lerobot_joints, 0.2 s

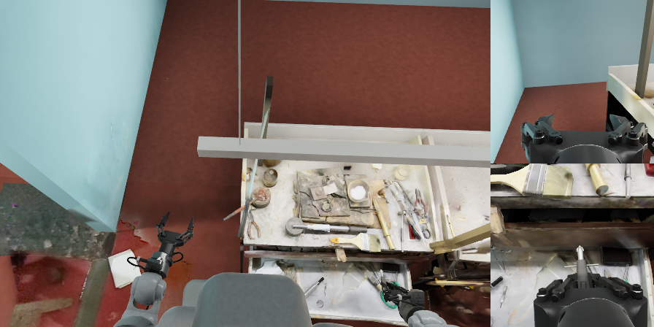R joints -27 -15 -76 99 86 13 -6, 232 -578 -42, 52 2 -85, 5 -100 0, 19. L joints 98 -73 -34 -129 -12 18 2, 417 210 142, 95 -16 -28, -17 -98 -1, 89. Camera 41 -25 1294, 46 0 -89, 3 -100 1
{"right_j1.pos": -26.6, "right_j2.pos": -15.4, "right_j3.pos": -76.2, "right_j4.pos": 98.8, "right_j5.pos": 86.5, "right_j6.pos": 13.3, "right_j7.pos": -5.8, "right_grip.pos": 21, "left_j1.pos": 97.6, "left_j2.pos": -73.0, "left_j3.pos": -34.0, "left_j4.pos": -129.0, "left_j5.pos": -11.8, "left_j6.pos": 18.3, "left_j7.pos": 2.4, "left_grip.pos": 100}

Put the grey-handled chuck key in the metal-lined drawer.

{"right_j1.pos": -28.7, "right_j2.pos": -5.5, "right_j3.pos": -84.2, "right_j4.pos": 92.1, "right_j5.pos": 87.7, "right_j6.pos": 23.3, "right_j7.pos": -3.4, "right_grip.pos": 0, "left_j1.pos": 97.6, "left_j2.pos": -73.0, "left_j3.pos": -34.0, "left_j4.pos": -129.0, "left_j5.pos": -11.8, "left_j6.pos": 18.3, "left_j7.pos": 2.4, "left_grip.pos": 100}
